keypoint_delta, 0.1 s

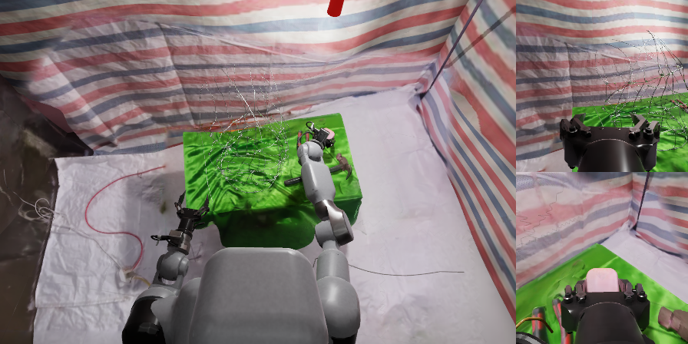R 345 1222 710, 44 62 65, 83 1 -56, 63. L -242 1065 353, 14 27 95, 99 1 -14, 88. Camera 1264, 0 92 38, 100 0 0

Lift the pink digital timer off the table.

R506476496517504479451506530
